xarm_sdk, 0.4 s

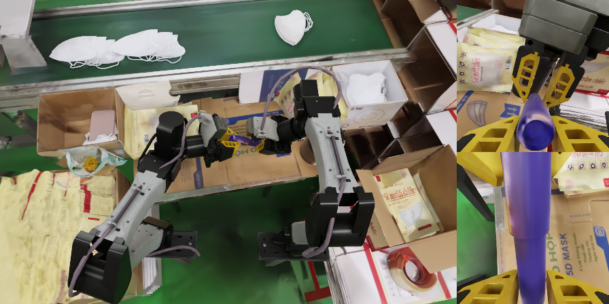R 251 -83 204, 4 65 -76, 99 7 11, 18. L 239 -15 241, 26 -94 -21, -94 -30 16, 21. Camera -117 -5 967, 41 1 -91, 2 -100 0
right.set_servo_cartesian([251.4, -82.7, 203.9, 171.7, -39.7, 99.2])
right.set_gripper_position(166)
left.set_servo_cartesian([238.5, -15.4, 240.8, 142.3, -74.6, -35.8])
left.set_gripper_position(187)

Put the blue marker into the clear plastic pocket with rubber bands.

right.set_servo_cartesian([252.1, -82.7, 204.1, 171.4, -39.7, 99.3])
right.set_gripper_position(470)
left.set_servo_cartesian([239.8, -14.7, 251.7, 144.8, -76.3, -38.8])
left.set_gripper_position(0)
